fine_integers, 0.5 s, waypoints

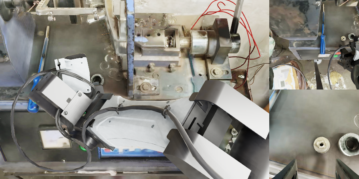R 314 131 357, 66 20 -73, 26 -97 -3, 45. L 276 277 629, 46 1 -89, 1 -100 0, 98. Camera 3 17 1019, 43 -2 -90, 0 -100 2
31370,13082,35681,-27870,-3480,-11045,4526,27572,27659,62947,-30473,-214,-7345,9820

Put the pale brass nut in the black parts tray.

32367,13001,36702,-27887,-3384,-11521,4556,27571,27656,62944,-30478,-218,-7343,9820
